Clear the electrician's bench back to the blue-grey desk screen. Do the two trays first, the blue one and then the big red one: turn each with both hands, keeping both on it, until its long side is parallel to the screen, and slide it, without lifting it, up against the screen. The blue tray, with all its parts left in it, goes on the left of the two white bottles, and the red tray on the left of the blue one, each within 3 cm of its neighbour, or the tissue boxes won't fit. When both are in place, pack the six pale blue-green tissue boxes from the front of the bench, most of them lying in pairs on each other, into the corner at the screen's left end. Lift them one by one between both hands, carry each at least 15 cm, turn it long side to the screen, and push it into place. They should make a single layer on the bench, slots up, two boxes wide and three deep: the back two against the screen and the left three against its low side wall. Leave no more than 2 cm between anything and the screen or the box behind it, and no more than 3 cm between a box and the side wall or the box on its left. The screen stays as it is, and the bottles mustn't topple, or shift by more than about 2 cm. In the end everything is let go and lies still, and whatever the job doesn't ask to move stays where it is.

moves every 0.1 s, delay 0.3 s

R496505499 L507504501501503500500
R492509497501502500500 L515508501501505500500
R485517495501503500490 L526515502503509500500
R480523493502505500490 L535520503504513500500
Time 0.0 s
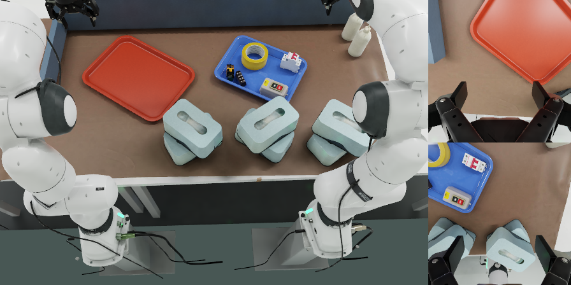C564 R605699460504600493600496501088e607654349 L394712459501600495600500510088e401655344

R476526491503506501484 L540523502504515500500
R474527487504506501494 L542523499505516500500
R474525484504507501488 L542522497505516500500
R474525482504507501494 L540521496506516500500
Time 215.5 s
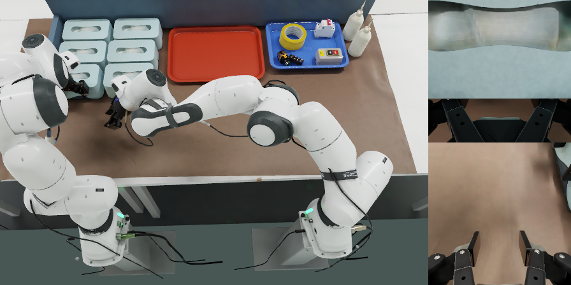C564 R400783412433575498497500600052e546704372 L364788440500600505600500502080e396656345

R498501501 L496497509
L496497509
L496497509
L496497509
L496497509
L496497509
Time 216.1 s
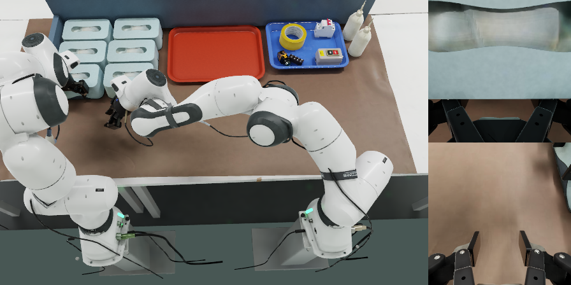C564 R400783412433574498497500600052e546705372 L364788440501600504600499502080e396656345

L496497509
L496497509
R506495497500500497506 L495490506
R511490495500500494506 L494483504
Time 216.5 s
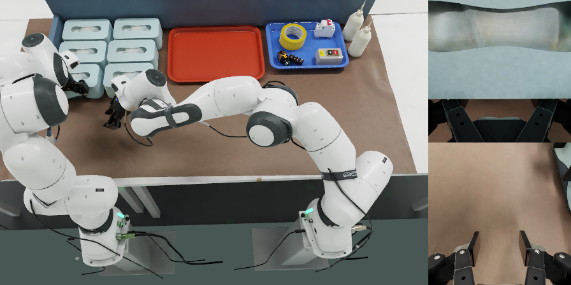C564 R400783412433574498497500600052e546705372 L364788440501600504600499502080e396656345

R520481491500500490516 L492471499
R529473489501501486510 L491460494
R536466488501502483519 L490450489502499501506
R542464487502503482510 L490445483502499501506
R547466487502504481517 L490445477502500502507
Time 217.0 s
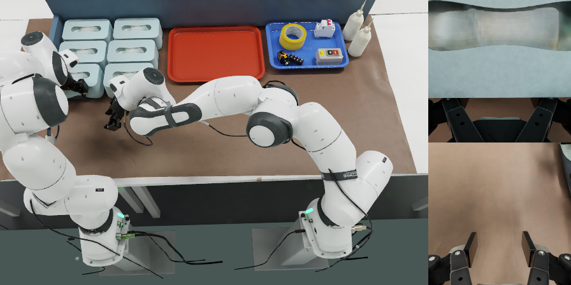C564 R400782410436577496495501600064e546703371 L364786441501600503600499503080e396656344

R550470489503504480508 L491447473
R552473490503504480509 L492450470
R552473492504505480500 L492453468
R551473492504505481500 L491457466
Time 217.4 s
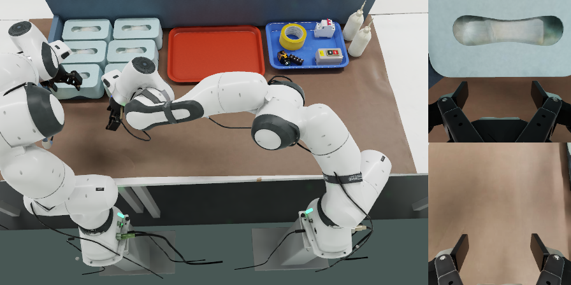C564 R406771406448585494493503600082e548694366 L362773440502600506600498502086e396654336

R550473493505505481500 L490460465498498502500
R546476495505505483500 L489470463498498502500
R540480498505505485500 L489479463498499502500
R534484502505505488500 L489488465499499503500
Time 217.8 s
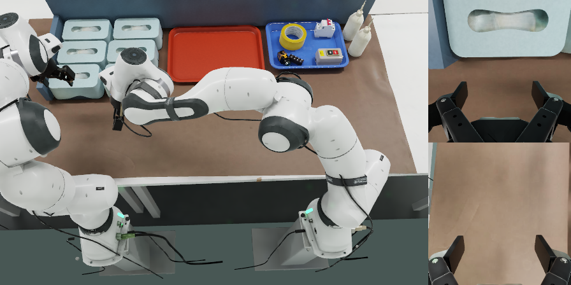C564 R418762400465593494492504600087e551686362 L360759435502600507600498502087e397653324

R529488505505505490500 L491494467
R523491508505506492500 L493498470
R520493509505506494500 L495500470
R518493509505506494500 L495500470
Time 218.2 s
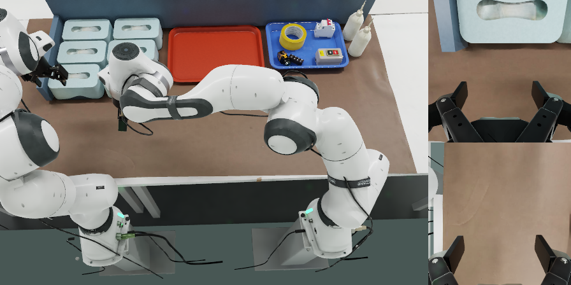C564 R425757397475597494492504600087e553682359 L358753430502600506600498503087e398653318

R518493509505505494500 L494500469
R518492509505505494500 L494500469
R518491509505505494500 L494500468
R517492510505506495500 L495500471
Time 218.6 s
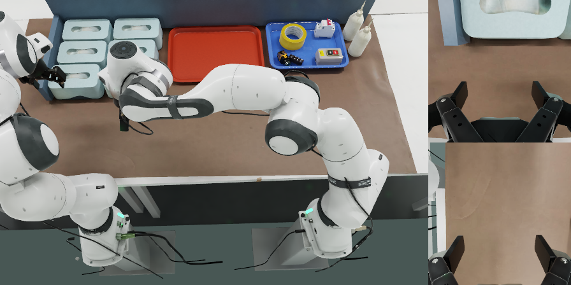C564 R427756396478597494492504600087e553681358 L357753428501600506600498503087e398653316

R515494511506506496500 L497500474
R514495511506506497500 L497500477
R514496511506505497500 L498500478
R514496511505505497500 L497500479
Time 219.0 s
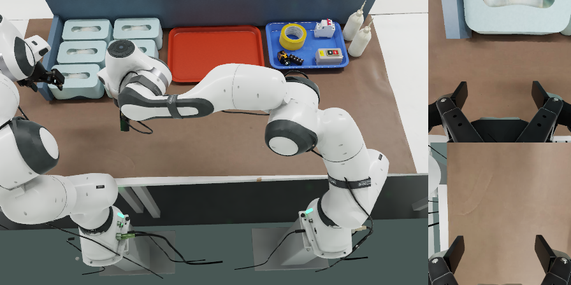C564 R428755395480598494492505600087e553681358 L357753425501600506600498504087e398653314

R514496511505505497500 L497500479
R513497508504505497500 L498499482
R511498504503503498500 L500498487
R508500500 L501497493
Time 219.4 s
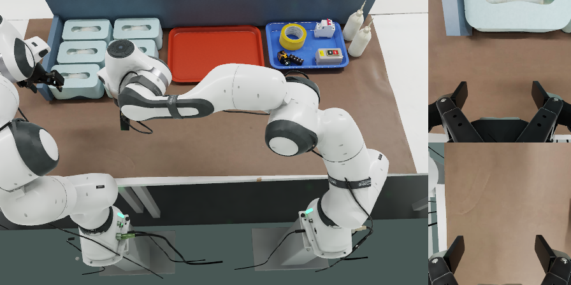C564 R428754397481598496493503600087e553681358 L356753424501600505600499504087e398653313

R505501499 L501498497
R502502499
L499500503
R497502501 L498501504
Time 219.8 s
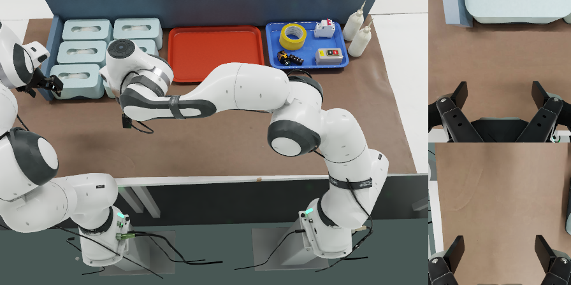C564 R431753398483599499497500600087e554679357 L356753419500600506600500503087e399654308

R496501501 L498501504
R496500501 L498501504
R496500501 L498501504
R497500501 L498501504
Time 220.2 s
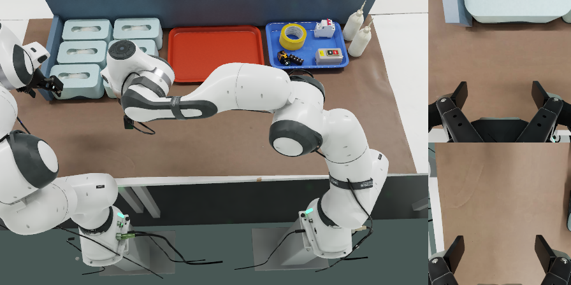C564 R432753398484599500497500600087e555678357 L356753419500600506600500503087e399654307

R498501501 L498501504
L498501504
L498501504
L498500503
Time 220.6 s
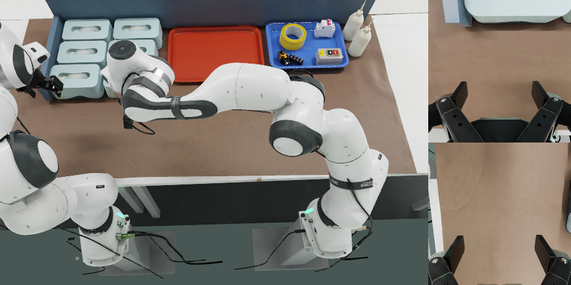C564 R432753398483599500497500600087e555678357 L356753419500600506600500503087e399654307

L499500503
hold
hold
hold
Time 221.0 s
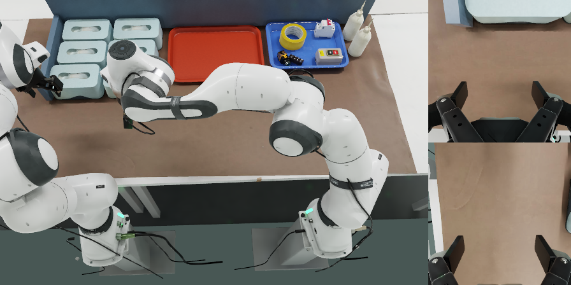C564 R432753398483599500497500600087e555678357 L356753419500600505600500503087e399654308

hold
hold
hold
hold
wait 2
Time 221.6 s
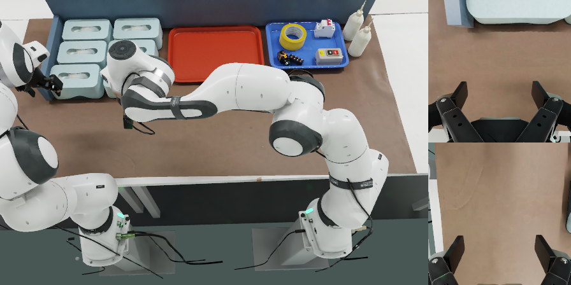C564 R432753398483599500497500600087e555678357 L356753420499600505600500503087e399654309

hold
hold
hold
hold
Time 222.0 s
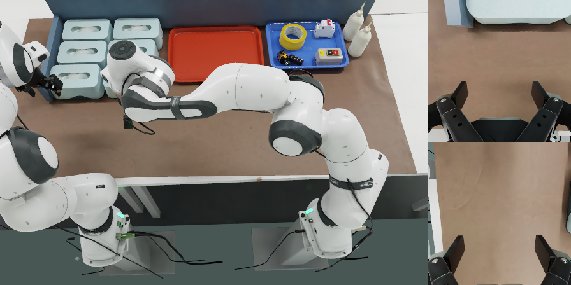C564 R432754398483599500497500600087e555679357 L356753420499600505600500503087e399654309

hold
hold
hold
hold
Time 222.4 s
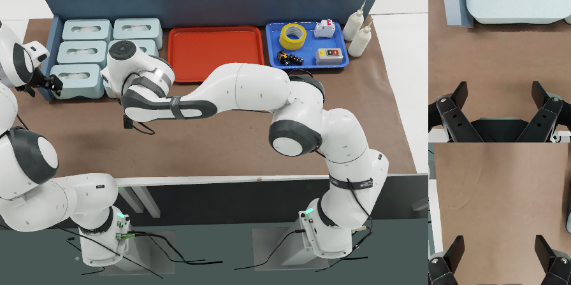C564 R432754398483599500497500600087e555679357 L356753420499600505600500503087e399654309

done
